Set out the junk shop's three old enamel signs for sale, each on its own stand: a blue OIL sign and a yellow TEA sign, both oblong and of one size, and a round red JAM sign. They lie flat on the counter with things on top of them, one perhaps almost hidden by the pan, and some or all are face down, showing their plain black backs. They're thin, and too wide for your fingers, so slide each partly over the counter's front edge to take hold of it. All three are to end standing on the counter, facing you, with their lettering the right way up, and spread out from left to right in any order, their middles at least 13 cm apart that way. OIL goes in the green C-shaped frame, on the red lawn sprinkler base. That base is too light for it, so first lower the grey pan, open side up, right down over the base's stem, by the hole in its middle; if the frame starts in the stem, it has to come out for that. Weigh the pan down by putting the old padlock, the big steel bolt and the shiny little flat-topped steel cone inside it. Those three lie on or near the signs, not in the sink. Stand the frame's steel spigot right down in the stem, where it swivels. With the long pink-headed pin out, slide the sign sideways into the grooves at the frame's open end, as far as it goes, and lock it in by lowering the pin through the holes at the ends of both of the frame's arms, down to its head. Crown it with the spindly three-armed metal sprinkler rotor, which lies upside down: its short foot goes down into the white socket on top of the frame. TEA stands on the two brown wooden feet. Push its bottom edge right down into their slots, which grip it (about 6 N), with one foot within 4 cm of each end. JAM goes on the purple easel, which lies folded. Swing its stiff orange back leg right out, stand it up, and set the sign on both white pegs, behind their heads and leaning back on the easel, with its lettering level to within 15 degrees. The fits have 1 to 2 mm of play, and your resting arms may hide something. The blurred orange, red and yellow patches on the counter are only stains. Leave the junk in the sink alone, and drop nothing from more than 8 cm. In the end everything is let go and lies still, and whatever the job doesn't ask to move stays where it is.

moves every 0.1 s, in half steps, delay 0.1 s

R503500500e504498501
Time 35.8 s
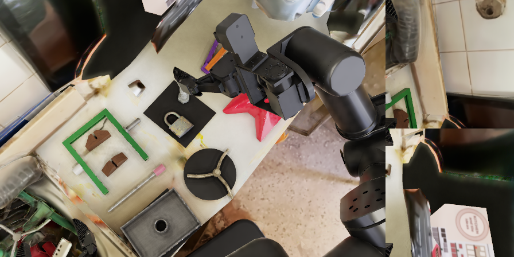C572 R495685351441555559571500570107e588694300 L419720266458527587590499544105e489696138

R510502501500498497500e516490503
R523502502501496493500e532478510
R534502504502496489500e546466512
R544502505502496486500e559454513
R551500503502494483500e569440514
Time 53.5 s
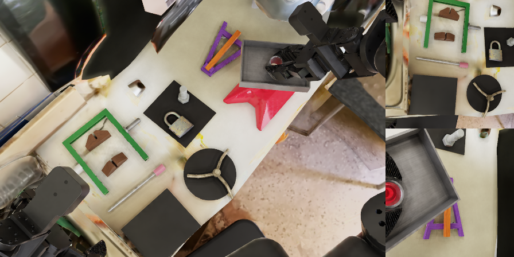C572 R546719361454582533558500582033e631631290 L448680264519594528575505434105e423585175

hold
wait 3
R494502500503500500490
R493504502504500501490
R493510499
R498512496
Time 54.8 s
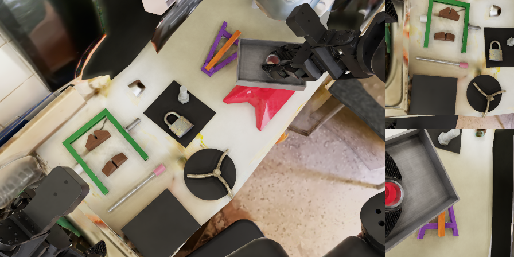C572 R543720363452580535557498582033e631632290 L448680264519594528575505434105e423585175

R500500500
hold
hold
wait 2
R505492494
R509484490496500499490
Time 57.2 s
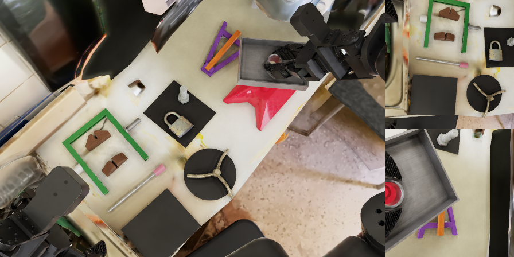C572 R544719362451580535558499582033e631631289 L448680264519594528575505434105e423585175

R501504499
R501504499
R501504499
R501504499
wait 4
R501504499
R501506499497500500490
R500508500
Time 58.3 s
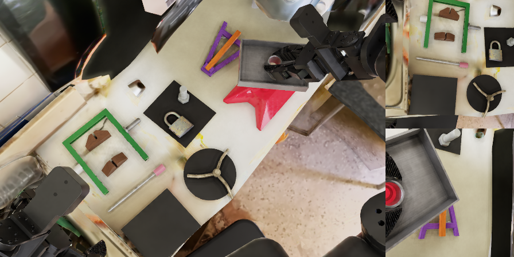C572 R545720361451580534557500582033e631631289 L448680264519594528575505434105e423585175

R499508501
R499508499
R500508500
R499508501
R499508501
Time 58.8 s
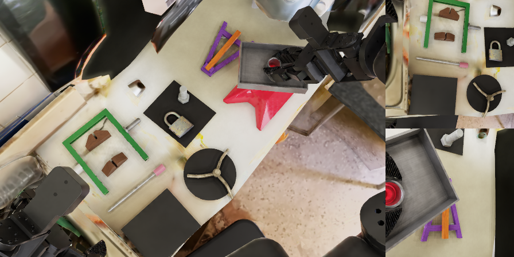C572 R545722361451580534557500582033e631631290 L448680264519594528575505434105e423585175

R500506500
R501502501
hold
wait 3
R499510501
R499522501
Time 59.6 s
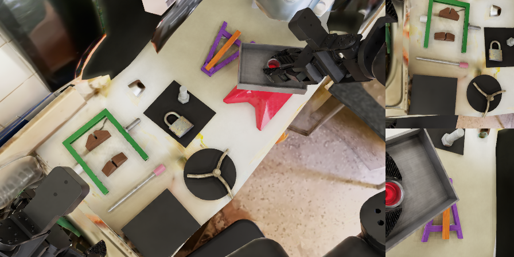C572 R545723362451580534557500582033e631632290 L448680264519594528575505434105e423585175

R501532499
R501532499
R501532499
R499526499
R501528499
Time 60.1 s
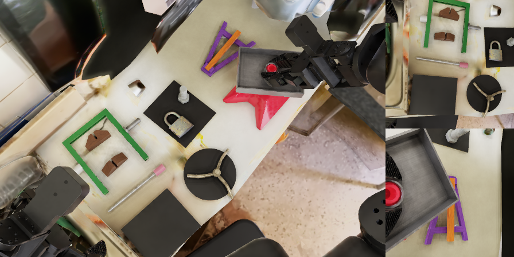C572 R545730362451580534557500582033e630634292 L448680264519594528575505434105e423585175

R500528500
R501532499
R500532497
R501532499
R501526499
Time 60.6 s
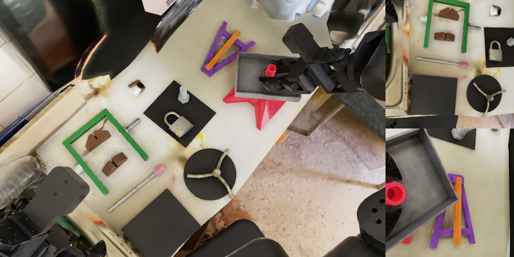C572 R545738362451580534557500582033e628636294 L448680264519594528575505434105e423585175

R501526499
R499528499
R500532497
R501532499
R501532499
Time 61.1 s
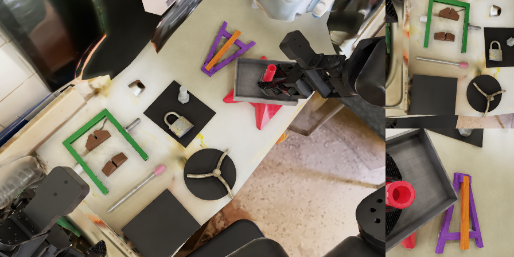C572 R545744362451580534557500582033e627639296 L448680264519594528575505434105e423585175

R500526500
R499514499499500501514
R500504500500500500513
R501502499500500500512
R501502496500500500506
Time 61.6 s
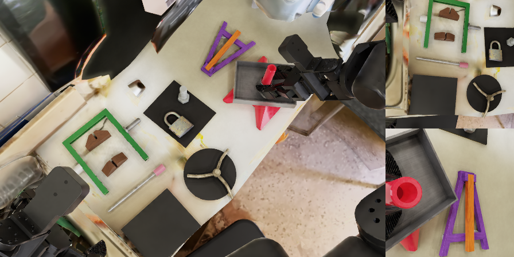C572 R545747362451580535558500582041e626641298 L448680264519594528575505434105e423585175

R501502496
R503504494
R503502497
R515480489
R529458480
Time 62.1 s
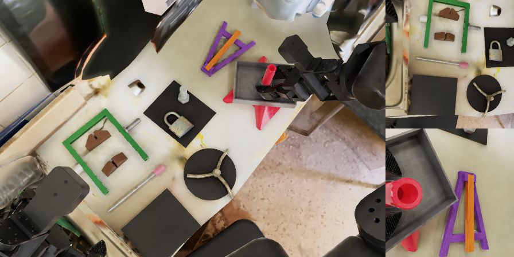C572 R547745360451580534557500582042e628638294 L448680264519594528575505434105e423585175

R533444479
R530440479
R533432476
R540426474
R498430463491510492531
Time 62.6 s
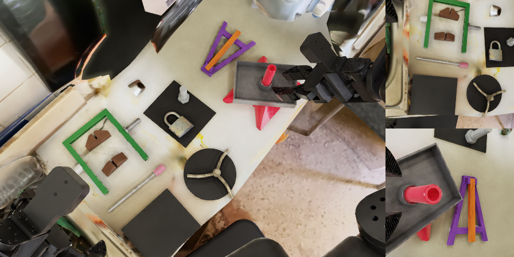C572 R555732354451580534557501582042e632630287 L448680264519594528575505434105e423585175

R457436453484518482531
R419428446485514484524
R423428451485514484510
R449454476492506490500
R473478500
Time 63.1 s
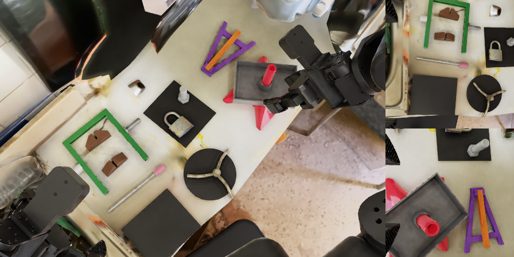C572 R544718342469591527569502572070e631629289 L448680264519594528575505434105e423585175

R497496506
hold
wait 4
R496502502e497502503
R483510506501498499500e490512518
R464522513503496497500e479530538
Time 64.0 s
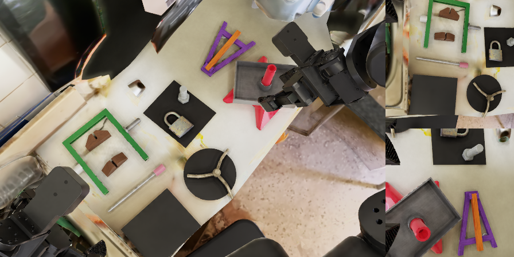C572 R542718343469591528569501572070e628632294 L448680264519594528575505434105e423585175

R444532517504492496500e466548555
R427542515506492497500e454562563
R411548511504492498500e442576564
R398554502503494500500e431590561
R392558491e422608551
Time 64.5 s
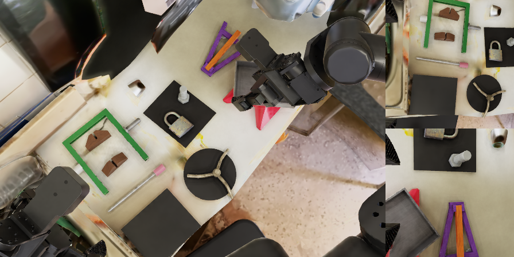C572 R521730347470590532565495576070e614651307 L448680264519594528575505434105e423585175

R390564476e418616534
R392560467497502503500e416614518
R400558461496504504500e419610503
R413554453492506503500e423602490
R427548453490506502500e431590481
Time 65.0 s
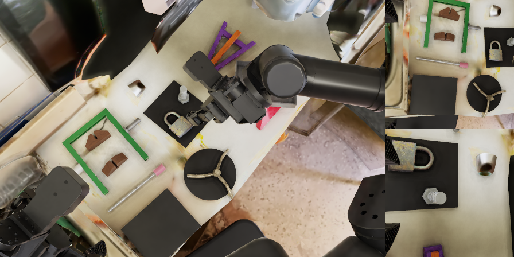C572 R498742341470590531567497574070e597673311 L448680264519594528575505434105e423585175

R440540456490506502500e442574477
R459530465493506502500e458554478
R478520477497504500500e475532486
R492510490e490512493
R499502499
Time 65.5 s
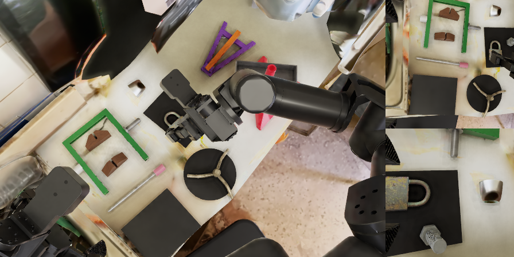C572 R489748333470591528569501572070e587686308 L448680264519594528575505434105e423585175

hold
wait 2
R497512503
R493524507
R492530506
R496520502
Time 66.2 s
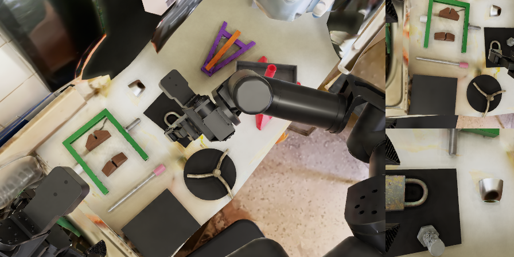C572 R488752335470591529570500572070e586687307 L448680264519594528575505434105e423585175

R494518500
R492524503
R490530505
R492528506
R493522505
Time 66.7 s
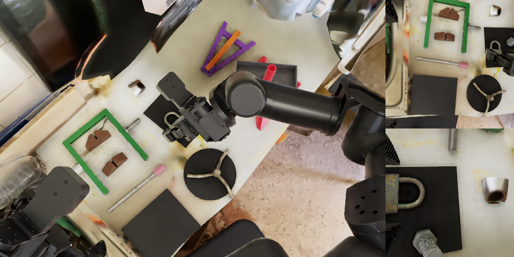C572 R486758336470591528570500572070e583689307 L448680264519594528575505434105e423585175

R496512502499500499460
R499504499499500499460
R499500499500498500460
R500500497500498500460
R501500499500500500460
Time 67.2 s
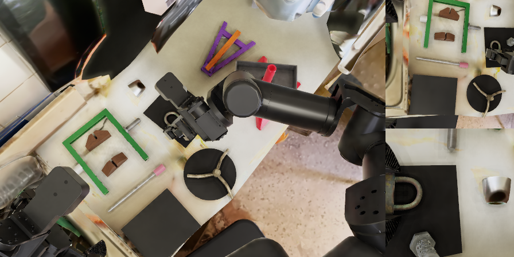C572 R486759337470591528570501572051e582689307 L448680264519594528575505434105e423585175

R501502499500500500460
R501456499
R501410499
R492424509
R492468512
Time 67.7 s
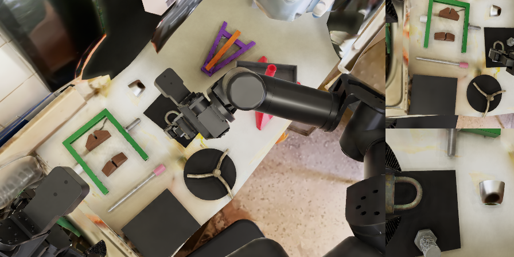C572 R486748336470591528570501572051e583688308 L448680264519594528575505434105e423585175

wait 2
R500500500e501502499
R498500496500502503490e505510491
R495502490500504508490e510520480
R492502482502508513490e517532467
R498502479501512514490e522538455
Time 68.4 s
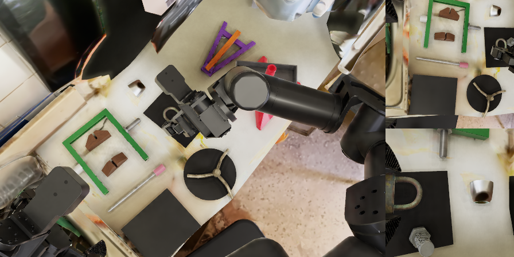C572 R485748335467590530572503570051e585690304 L448680264519594528575505434105e423585175

R503500479502516515490e527542443
R515496489506522517490e534544433
R528492493506526517490e540542423
R548490500506530517490e547538413
R568488511509534514490e553532405
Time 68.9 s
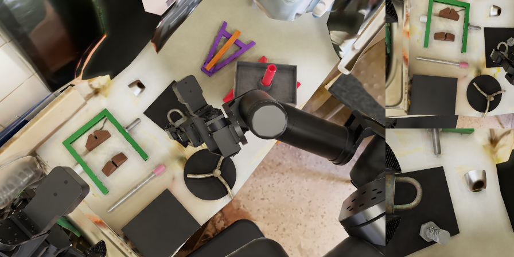C572 R491746334463582543583509555051e593699288 L448680264519594528575505434105e423585175

R589484518512536511490e556522400
R606480523515538508490e557512398
R623476525514540505490e559500397
R636470523516540501490e559490399
R643464521520538496490e555480404
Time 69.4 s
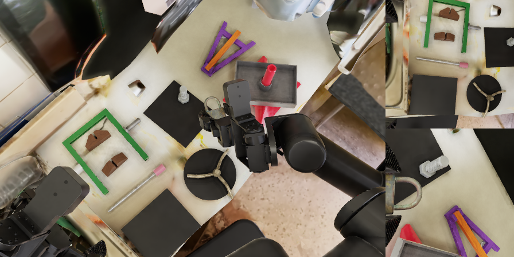C572 R518740341476573564596508526051e607702265 L448680264519594528575505434105e423585175

R641460517521534492490e551472411
R631458511518530492490e544468421
R617456508517526491490e538468434
R596458504515520489490e530470446
R572466501512514492490e522476461
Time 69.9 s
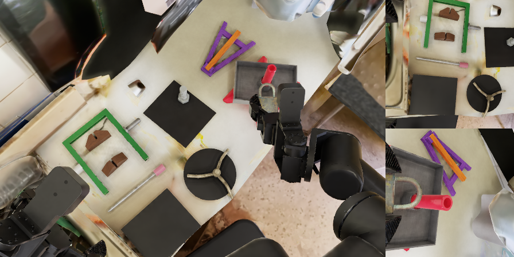C572 R550729345501561579600498501051e617695247 L448680264519594528575505434105e423585175

R541478499507508495490e514484475
R517492499e505494491
R504496501
hold
hold
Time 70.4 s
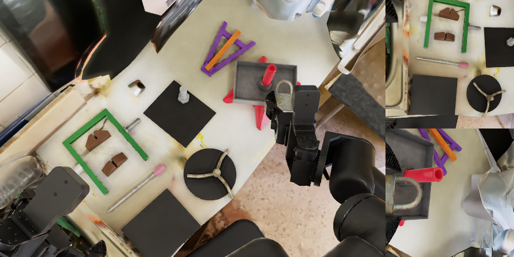C572 R554727345504560580600496498051e619693244 L448680264519594528575505434105e423585175

hold
R505506515504502504490e500500500
R515522552512506508490e505498510
R526536575517506505490e507496519
R522530563517502502490e505498521
R510516528507500501490e502498510
R502506504
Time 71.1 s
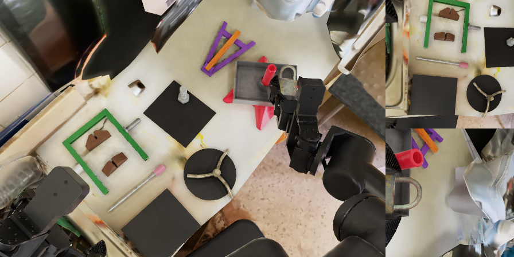C572 R557732357503550587600501496051e620692246 L448680264519594528575505434105e423585175

hold
hold
hold
R501506501
R501514501
R500522500
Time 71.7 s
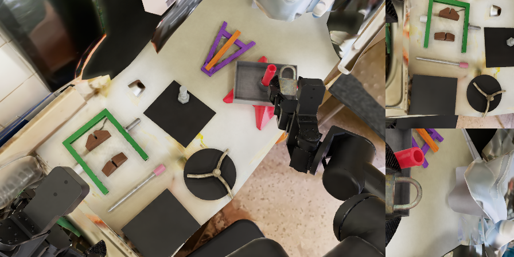C572 R557733357503550587600501496051e620693246 L448680264519594528575505434105e423585175

R500524497
R500522500
R500524500
R500522500
R500522497
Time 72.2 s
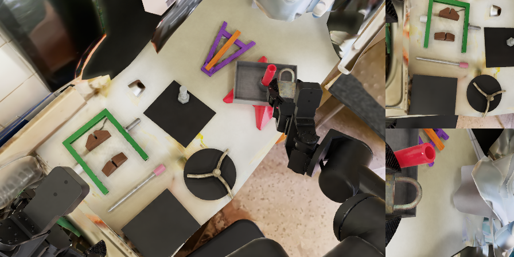C572 R557738357503550586600501496051e619693245 L448680264519594528575505434105e423585175

R501514499500502500514
R500508500500502500509
R500502500500500500507
R500506497
R500506497
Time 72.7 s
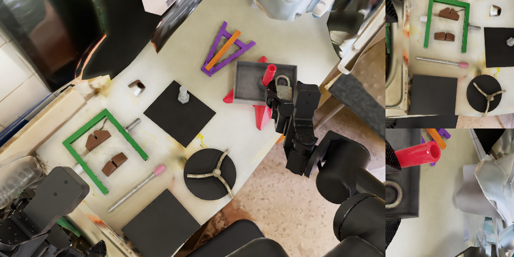C572 R557739358504550587600501495057e619694245 L448680264519594528575505434105e423585175

R500504497
R500504497
R500474497
R501444499
R500428506
R500436506
R483438477501502501483
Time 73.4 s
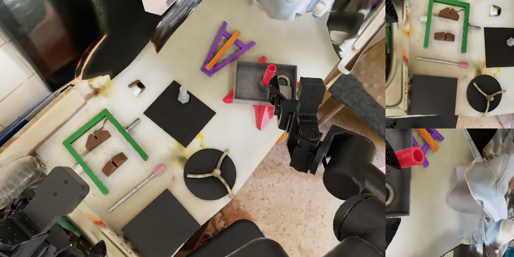C572 R557729357504551586600501495057e620692246 L448680264519594528575505434105e423585175

R468434452501502501483
R470460462500500503485
R485486487501498501493
hold
hold
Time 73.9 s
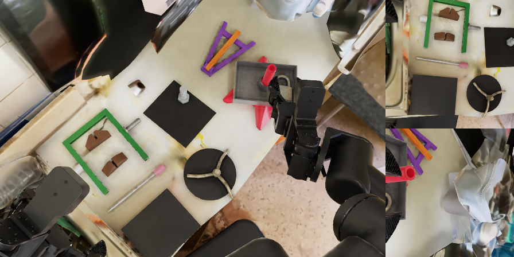C572 R553721351504550586600501495043e620692246 L448680264519594528575505434105e423585175

hold
hold
R489500501500498503500e497502506
R455506505500490506500e495506523
R410512507499478510500e492512547
R371516505501468514500e486512569
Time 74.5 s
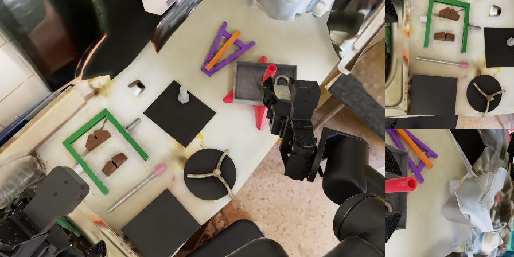C572 R541723352492550586600507505043e619693254 L448680264519594528575505434105e423585175

R347516499501460514500e486508584
R337522490501454511500e482502597
R339524484503450508500e481492604
R357532479504450504500e481482607
R384540479506454497500e484470604
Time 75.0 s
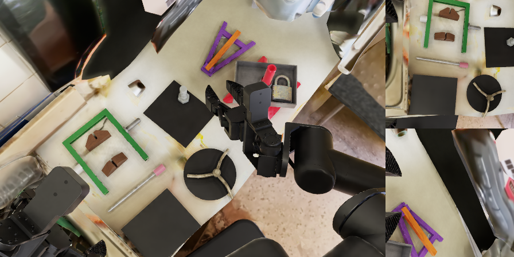C572 R503729348454547576588515545043e615691275 L448680264519594528575505434105e423585175

R417548484505458491500e485460597
R449552494508462488500e490452585
R479550508508470485500e494448573
R504548517508476485500e497450560
R515538525508482485500e501454544
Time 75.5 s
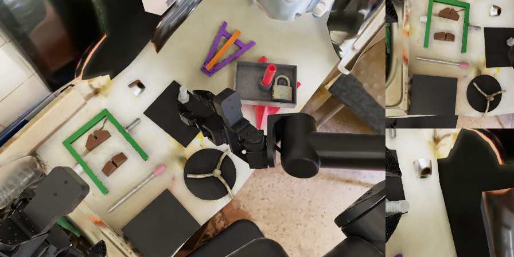C572 R494741347439548562573504568043e613682293 L448680264519594528575505434105e423585175

R522532523506488487500e502464531
R516516518504494493500e501478517
R509506511e500490508
R502500504
hold
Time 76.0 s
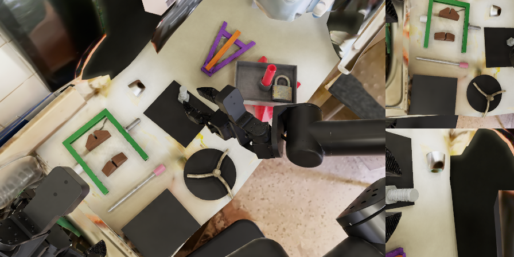C572 R496744349438550561570499572043e613677298 L448680264519594528575505434105e423585175

hold
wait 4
R495506509
R488512516
R483516519
R480514519
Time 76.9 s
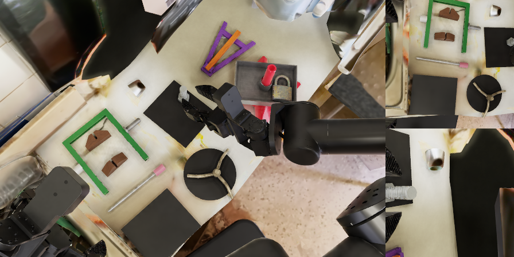C572 R495746352439550561570499571043e611679298 L448680264519594528575505434105e423585175

R480514519
R480514517
R480516517
R482512514
R490504508501500501460
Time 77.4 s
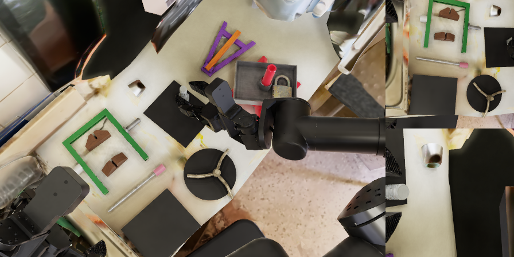C572 R490749357439550561570499571043e607683298 L448680264519594528575505434105e423585175

R496500502501500501460
R497502497500500500465
R500504497499500499483
R498504496499500499483
R498502496500500500483
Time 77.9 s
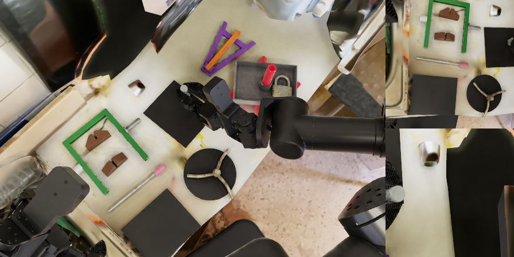C572 R490749357439549562570499571017e607682299 L448680264519594528575505434105e423585175

R498458496
R500412497
R503410506497490489490
R506436511492482479490
R512454514492480474490
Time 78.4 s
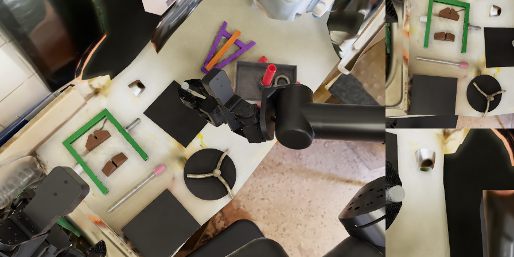C572 R492740355441560554566497575017e608675303 L448680264519594528575505434105e423585175

R511452515492480474490
R509452514492480474490
R511450518492482474490
R509452519492482474490
R505454518490480475490
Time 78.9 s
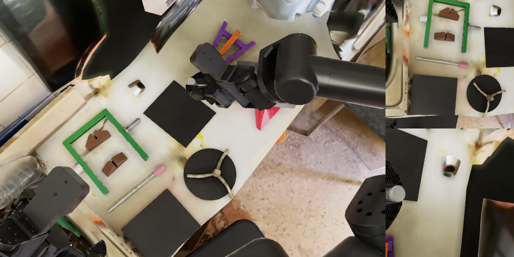C572 R497733355452580535549491587017e603666312 L448680264519594528575505434105e423585175

R506456517489482474490
R509458514490482472490
R508458512490480472490
R509460514489482474490
R509460514489482474490e435434536
